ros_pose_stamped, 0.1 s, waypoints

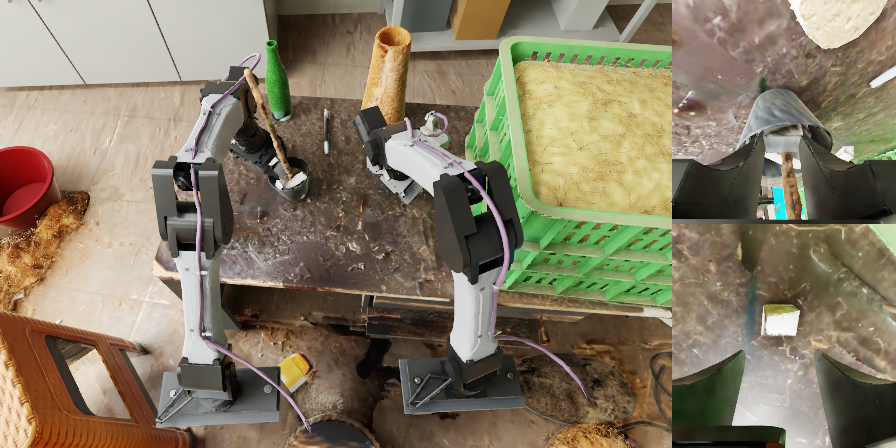R 415 -168 58, 35 -54 -77, -83 -55 1, 65. L 465 122 74, 15 -19 -97, 74 -63 24, 30. Camera -106 19 850, 48 -2 -88, -5 -100 0
right_pose: {position: {x: 0.4155, y: -0.1684, z: 0.0584}, orientation: {x: 0.830, y: -0.442, z: 0.297, w: 0.165}}
right_gripper: {position: 0.0650}
left_pose: {position: {x: 0.4650, y: 0.1220, z: 0.0740}, orientation: {x: 0.902, y: 0.413, z: 0.031, w: 0.117}}
left_gripper: {position: 0.0302}

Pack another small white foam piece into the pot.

right_pose: {position: {x: 0.4156, y: -0.1680, z: 0.0588}, orientation: {x: 0.833, y: -0.439, z: 0.293, w: 0.169}}
right_gripper: {position: 0.0651}
left_pose: {position: {x: 0.4683, y: 0.1167, z: 0.0892}, orientation: {x: 0.906, y: 0.398, z: 0.064, w: 0.133}}
left_gripper: {position: 0.0184}
